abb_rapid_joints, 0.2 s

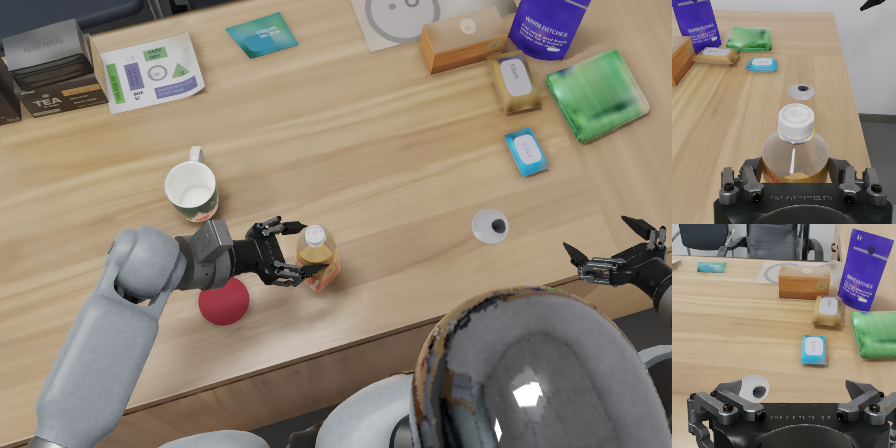R joints -121 74 70 134 20 -32 -37, 298 -343 185, 78 21 -59, 24 -97 -2, 102. L joints 68 -39 -11 -110 -18 21 55, 364 73 145, 15 -80 -58, -98 -18 0, 64. Camera -23 119 1288, 34 -7 -94, -19 -98 0
T_ROB_R: MoveAbsJ [-120.6,73.6,70.1,133.8,19.8,-32.3,-36.7], vmax, fine, tool0;
T_ROB_R: g_MoveTo 101.8;
T_ROB_L: MoveAbsJ [68.3,-38.7,-11.2,-110.0,-18.2,21.3,55.5], vmax, fine, tool0;
T_ROB_L: g_MoveTo 64.1;

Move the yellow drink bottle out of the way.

T_ROB_L: MoveAbsJ [54.2,-44.5,-5.6,-99.2,-15.8,22.4,60.8], vmax, fine, tool0;
T_ROB_L: g_MoveTo 45.1;
